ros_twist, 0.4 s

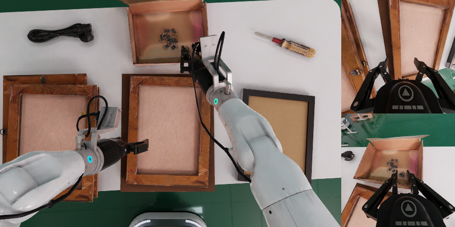R 706 -73 49, 69 26 -67, 22 -96 -15, 32. L 420 97 51, 13 -28 -95, -6 -96 28, 87. Camera 447 -6 856, 7 -1 -100, 0 -100 1

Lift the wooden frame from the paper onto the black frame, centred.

right_twist: {linear: {x: 0.001, y: -0.002, z: 0.000}, angular: {x: 0.00, y: -0.01, z: -0.01}}
right_gripper: {position: 0.036}
left_twist: {linear: {x: 0.000, y: 0.000, z: 0.000}, angular: {x: 0.00, y: 0.00, z: 0.00}}
left_gripper: {position: 0.087}
